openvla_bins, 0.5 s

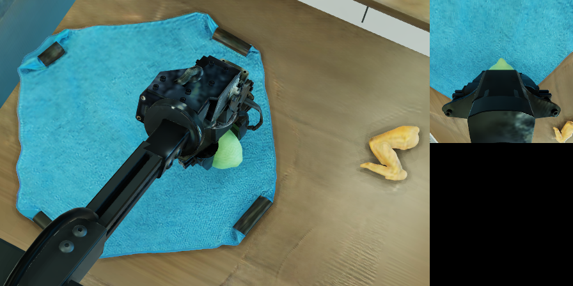R 1 1 707, 0 34 94, 71 -66 24, 41. Camera 710, 0 -35 -94

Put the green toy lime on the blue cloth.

123 127 140 128 128 128 0
